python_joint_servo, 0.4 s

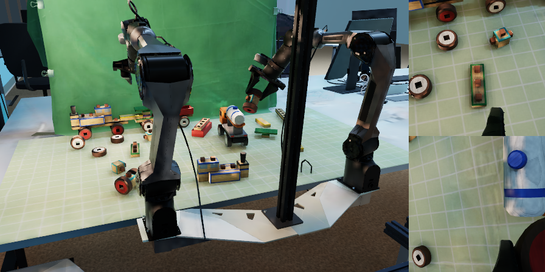R joints 16 84 -74 25 58 20, 332 -123 218, 33 44 -83, -13 -85 -50, 51. L joints 3 64 -69 -11 53 18, 319 276 296, 71 -12 -69, -20 -98 -4, 52. Camera -689 424 499, 88 -31 -36, -33 -94 0
right.servo_j([0.283, 1.472, -1.297, 0.432, 1.007, 0.354])
right.gripper.move(0.051)
left.servo_j([0.045, 1.119, -1.198, -0.197, 0.930, 0.307])
left.gripper.move(0.052)

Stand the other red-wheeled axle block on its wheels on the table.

right.servo_j([0.277, 1.362, -1.147, 0.735, 0.919, 0.097])
right.gripper.move(0.040)
left.servo_j([-0.134, 1.210, -1.322, -0.251, 0.985, 0.383])
